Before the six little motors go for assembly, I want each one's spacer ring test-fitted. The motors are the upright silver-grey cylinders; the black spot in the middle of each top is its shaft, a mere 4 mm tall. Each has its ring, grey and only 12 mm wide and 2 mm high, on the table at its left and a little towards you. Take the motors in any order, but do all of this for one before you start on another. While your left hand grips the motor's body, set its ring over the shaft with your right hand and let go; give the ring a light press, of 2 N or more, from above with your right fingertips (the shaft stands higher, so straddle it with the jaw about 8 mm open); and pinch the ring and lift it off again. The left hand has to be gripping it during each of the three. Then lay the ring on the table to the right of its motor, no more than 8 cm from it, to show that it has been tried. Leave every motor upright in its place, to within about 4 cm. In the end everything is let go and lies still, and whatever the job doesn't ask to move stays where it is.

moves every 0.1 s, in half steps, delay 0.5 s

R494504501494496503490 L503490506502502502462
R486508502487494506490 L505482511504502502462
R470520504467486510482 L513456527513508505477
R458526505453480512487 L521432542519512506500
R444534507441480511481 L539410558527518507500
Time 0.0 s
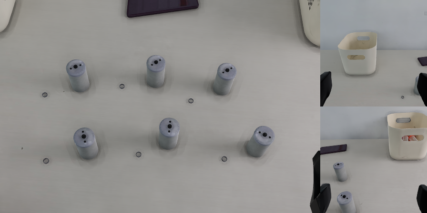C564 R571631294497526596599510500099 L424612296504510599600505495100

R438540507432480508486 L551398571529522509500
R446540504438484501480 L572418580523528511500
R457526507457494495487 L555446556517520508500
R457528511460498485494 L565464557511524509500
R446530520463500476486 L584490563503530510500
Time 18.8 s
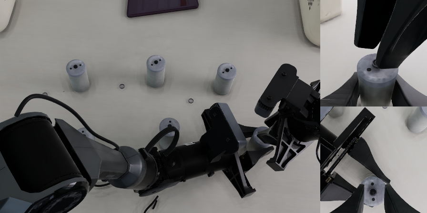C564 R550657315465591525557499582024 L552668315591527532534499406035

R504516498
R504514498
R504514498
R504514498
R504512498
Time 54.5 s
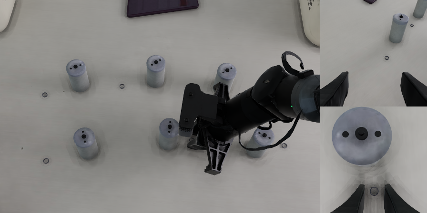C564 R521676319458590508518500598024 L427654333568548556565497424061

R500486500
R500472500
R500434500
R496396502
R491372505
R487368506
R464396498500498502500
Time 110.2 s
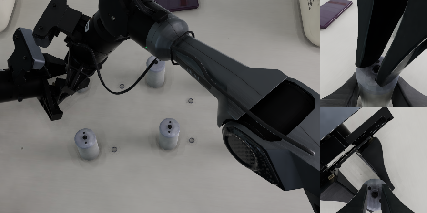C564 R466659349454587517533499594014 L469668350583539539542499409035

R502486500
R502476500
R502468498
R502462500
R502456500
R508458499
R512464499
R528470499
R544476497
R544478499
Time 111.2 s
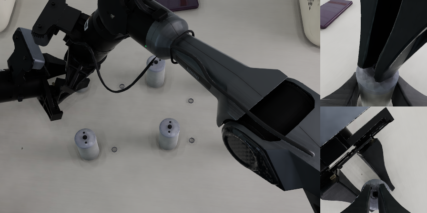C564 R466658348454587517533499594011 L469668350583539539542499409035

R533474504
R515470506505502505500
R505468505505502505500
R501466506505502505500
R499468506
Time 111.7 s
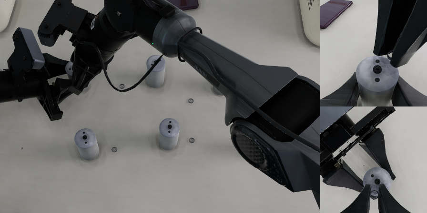C564 R470657347456589515533500594011 L469668350583539539542499409035

R499468506
R499468506
R499472506
R500482504
R500490504
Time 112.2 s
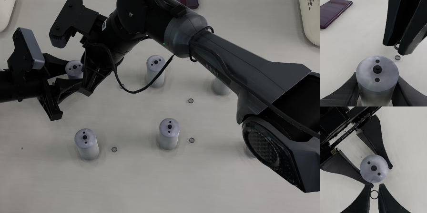C564 R473658347456588515533500594011 L469668350583539539542499409035

R500494502
hold
hold
hold
hold
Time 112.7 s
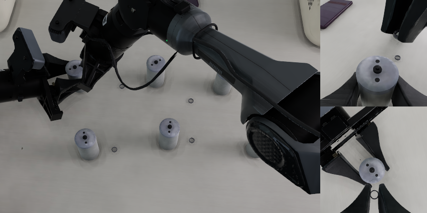C564 R473654347455587517534499594011 L469668350583539539542499409035

hold
R510502497498500496500 L500500500500500500528
R519504494495500493500 L500500500500500502528
R529522493495500489500 L492486497500500500518
R538540494494500485500 L484466500
R528576495496498486500 L470434485
R518604496497498490500 L459408473504498500500
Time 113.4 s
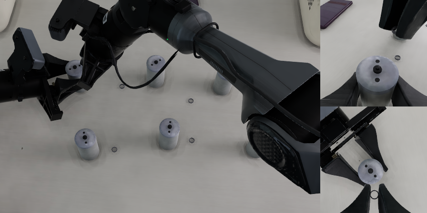C564 R473654348454587517534499594011 L469669350583539539542499409039

R506612499499498494500 L478398446500496504500
R502612500 L503400425497494506500
R500584498 L536430399493492513500
R500560498 L559458382492490517500
R500538498 L562486390492490515500
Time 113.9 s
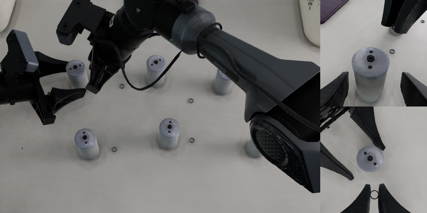C564 R477658347458590515534500594011 L465666346583542537542498409061

R500528496 L554500411493488513500
R501526494 L536500445497488506500
R501524494 L525496469500490504500
R503524494498500496513 L513490492504494500500
R503524492498500496513 L508486503506496499500
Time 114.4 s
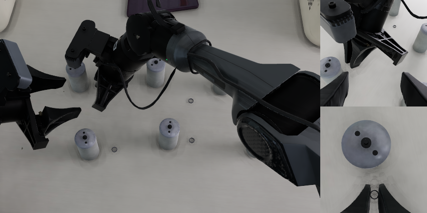C564 R478673347459590515534499594011 L468653326577552537545498411061

R501520494498500498507 L507482507506498497500
R502514496 L507482509506500497500
R500506498 L507482509505500495500
L507482509505500495500
L507484507
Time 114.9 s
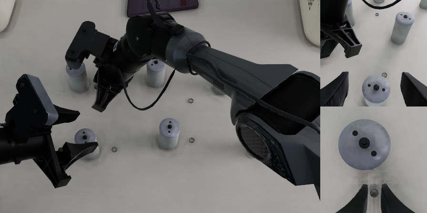C564 R478674347459590515534499594020 L474655314571559539550497413061

L507486507
L505490505
L505492505
L504494504
L502496502
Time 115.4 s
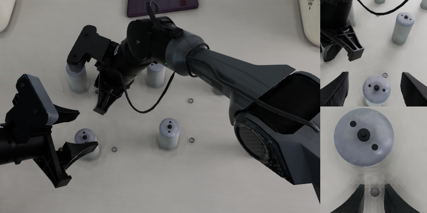C564 R478676347460590515534499594024 L474655315571559539550498413061

hold
hold
hold
R502492498500504500500
R502482498500508500500
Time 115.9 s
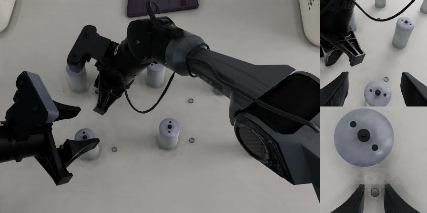C564 R478676347460590515534499594024 L475653315571557540550499413061

R508466499500526500500
R512450503500542500500
R518446512502564502500
R520450518504580504500
R522464520505590505500
R524474519505592505500
R524482519507590505500
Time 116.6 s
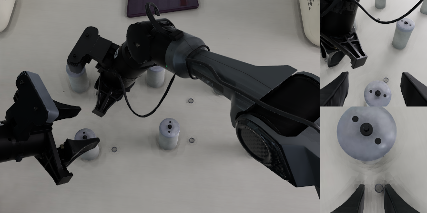C564 R479675345462591516541501591024 L475653315572557540550499413061

R524486517506588503500
R524496515504576502500
R522504514504564502500
R516506514504544500500
R512504513504530500500
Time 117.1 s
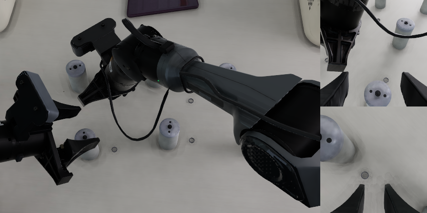C564 R483671346478592533583500556024 L475653315572557540550499413061

R508496513504516500500
R503490512504508500500
R501488512
R501486512
R501486512
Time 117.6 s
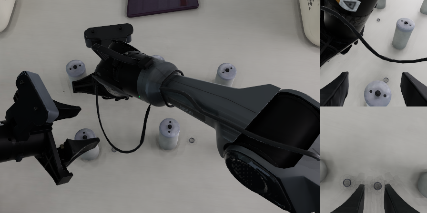C564 R487673347494591541599500514024 L475653315572557540550499413061

R501486512
R501488510
R501494506
hold
hold
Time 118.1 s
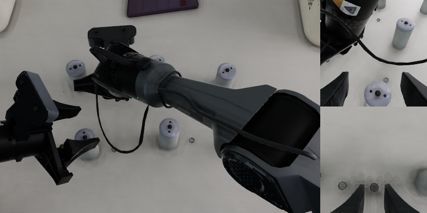C564 R487674347496591542600500510024 L475653315572557540550499413061

hold
hold
hold
R500504500
R502510500
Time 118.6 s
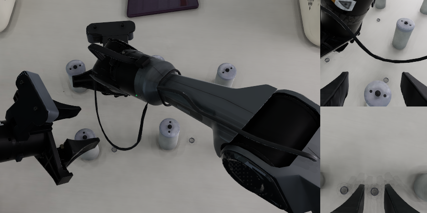C564 R487672348497590543600499509024 L475653315572557540550499413061

R502516500
R502520500
R500522498
R498520496
R495516495
R495514495
R498510496
R498508496
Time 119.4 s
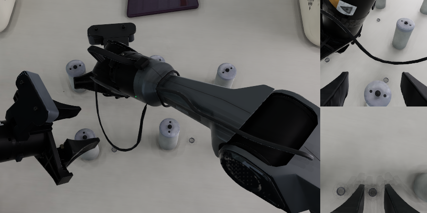C564 R488674349498590543600498508024 L475653315572557540550499413061

R498508496
R498508496
R498508496
R500508496
R500508496498498500486
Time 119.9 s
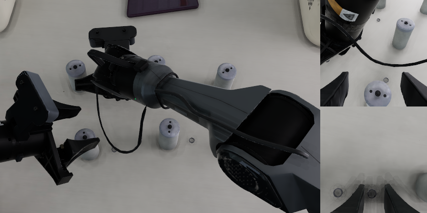C564 R488676349498590543600498508024 L475653315572557540550499413061

R502508496498500500486
R504508496498500500492
R505506495
R505506495
R505506495
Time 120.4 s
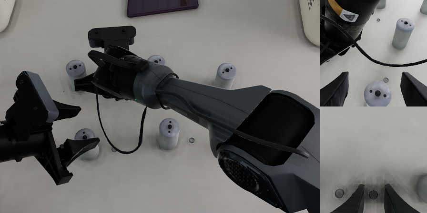C564 R487676349497590544600499509021 L475653315572557540550499413061

R506494497
R506482499
R506468499
R504456502
R503450506
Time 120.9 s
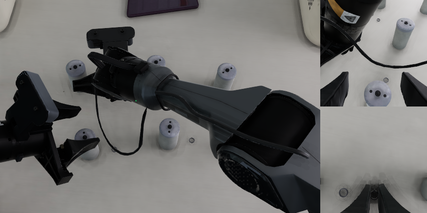C564 R487676348495590544600500510011 L475653315572557540550499413061

R497444510
R494446515506500503500
R490452517507500505500
R490458517507500505500
R488460518509500507500
R488460518509500507500
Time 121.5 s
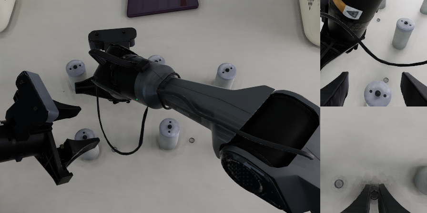C564 R489675346498591540600498510011 L475653315572557540550499413061

R490460517509500507500
R492466515507500505500
R495478513
R499490506
R502498504
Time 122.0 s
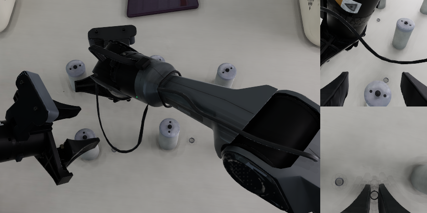C564 R489673346499592540600497510011 L475653315572557540550499413061

hold
hold
hold
hold
hold
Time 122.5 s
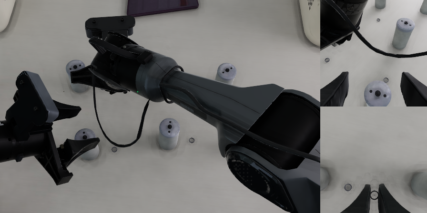C564 R487669348496590543600500509011 L475653315572557540550499413061

R502492500500494500500
R506484499500488500500
R514466500500470498500
R520452498500458500500
R530444496500438500500 L507500511502500498500
R536438498500426502500 L517500524502500496500
R544450499500416500500 L541498556507500487500
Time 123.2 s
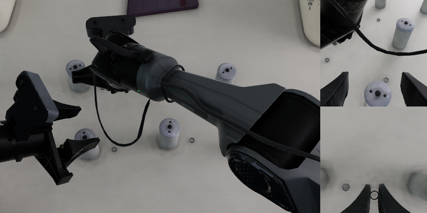C564 R488668348496590543599499511011 L475653315572557540550499413061

R548460498500412500500 L560498584508498483500
R550480498500412500500 L577504610513498476500
R552492496498414500500 L585508625515498474500
R545504491496426500500 L578516614513498474500
R537508490496436500500 L566520599512498479500
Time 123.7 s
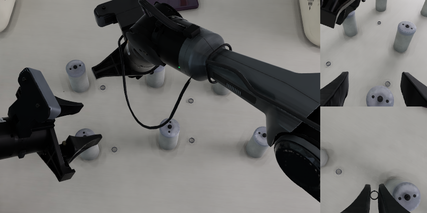C564 R495656349483591539589497546011 L476653318573555541549499413061

R521506491496456502500 L546520567508500485500
R511508495496470502500 L531518545505500489500
R501510494496486504500 L517512522501500494500
R495512495496494504500 L507508509
R493512495494498503500 L502506502
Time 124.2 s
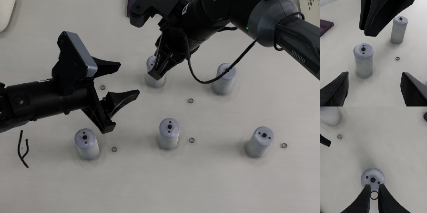C564 R507651350465591522549497587011 L492654340580540545550499413061

R493512495494502503500 L500506502
R493512495494502503500 L500506502
R494512497494502503500 L500506502
R496510496 L500506500
R496508496
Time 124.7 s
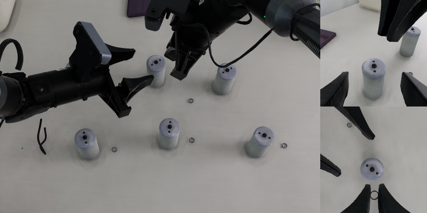C564 R511650350461591516533497594011 L497656347582534546549500413061

hold
hold
hold
hold
hold
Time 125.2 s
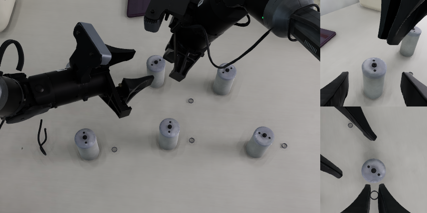C564 R510652350461591515533499594011 L497657347582534546550499413061

hold
R492502503 L509510505
R484504504 L520520512
R471512509 L537540524
R463518512 L548556533
R469520510 L544550529
R480520504 L531538523
R492518501 L516518512
R498514502 L505506509
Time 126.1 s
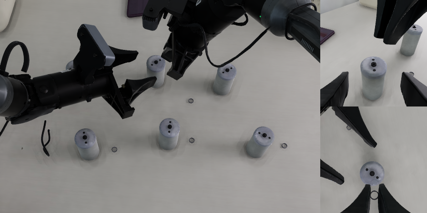C564 R509652351460590515534500594011 L499660348582534546549498413061

R500510504 L498500504
R500508504 L494498503
R500506504 L494500503502498502464
R500506504 L494504503500498502464
R500506504 L494504501500498502479
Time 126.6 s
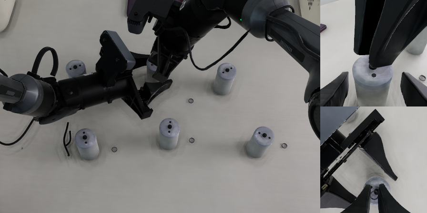C564 R503656351460591512533502594011 L506668352582533546549498413061

R500506504 L496504498500500500492
R502506502 L496504498500500500492
R502504500 L496504498498500500492
L496504498
L496504498
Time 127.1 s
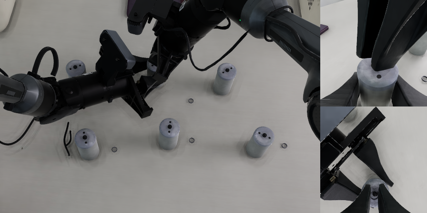C564 R503656351460591513534502594011 L506668353582533547550499413035

L496504498
L496504498
L496502498
hold
hold
